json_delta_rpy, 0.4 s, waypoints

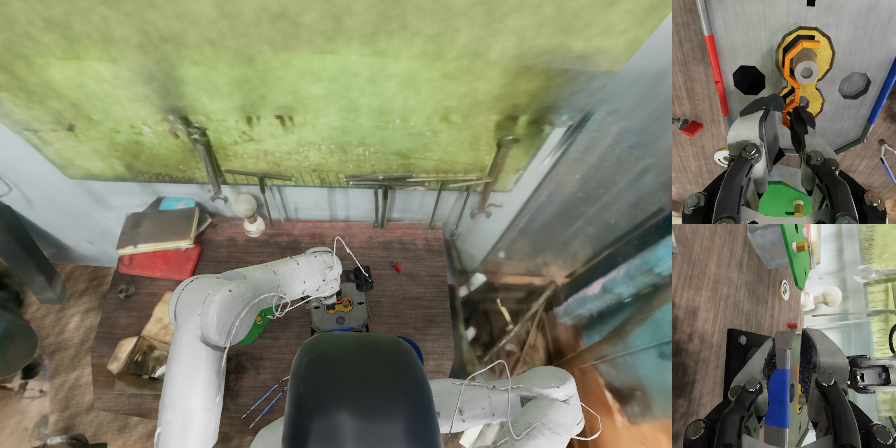R 279 29 124, 51 82 -26, 35 7 93, 19. L 436 11 121, 6 -13 -99, -98 -17 -4, 6. Camera 78 20 1211, 49 -1 -87, 1 -100 2

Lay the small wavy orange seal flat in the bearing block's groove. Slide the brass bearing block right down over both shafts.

{"right": {"position": {"x": 0.0, "y": 0.0, "z": 0.2}, "grip": 0.15}, "left": {"position": {"x": 1.0, "y": 1.1, "z": -10.9}, "rotation": {"roll": 0.2, "pitch": -0.3, "yaw": 0.1}, "grip": 0.00}}
